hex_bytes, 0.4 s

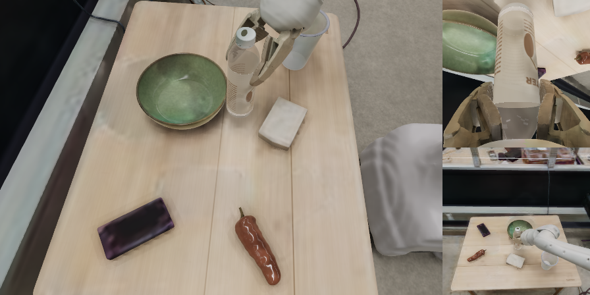R 42 395 369, -55 70 -45, 63 0 -78, 57. Camera 554, 0 89 46, 100 0 0

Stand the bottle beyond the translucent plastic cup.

99B6EC66C8F27FF8F9E77
